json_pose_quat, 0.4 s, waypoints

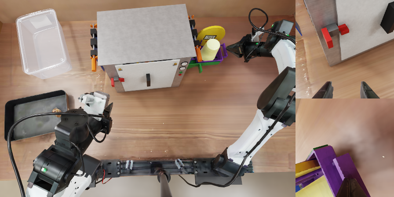R 509 -344 105, 51 55 -66, -41 -52 -75, 0. L 216 169 231, 76 -28 -58, -35 -94 -1, 26. Camera 64 30 783, 30 0 -96, -2 -100 -1
{"right": {"position": [0.509, -0.344, 0.105], "rotation": [0.378, -0.858, 0.309, -0.158], "gripper": 0.000}, "left": {"position": [0.216, 0.169, 0.231], "rotation": [0.078, 0.875, -0.157, 0.450], "gripper": 0.026}}

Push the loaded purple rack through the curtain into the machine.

{"right": {"position": [0.501, -0.312, 0.094], "rotation": [0.381, -0.857, 0.318, -0.137]}}
